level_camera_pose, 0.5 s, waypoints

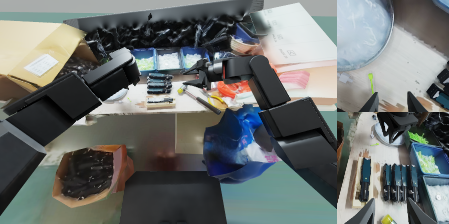R 67 372 366, -87 43 22, 2 -43 90, 36. L -177 457 403, -9 98 17, 81 -3 59, 31. Base. Camera 528, 0 87 50, 100 0 0
R517593341413543522502457590036 L456614351491598517581497559031 B500500500

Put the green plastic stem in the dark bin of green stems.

R517593341413544522502458591036 L452619346492599513578498563032
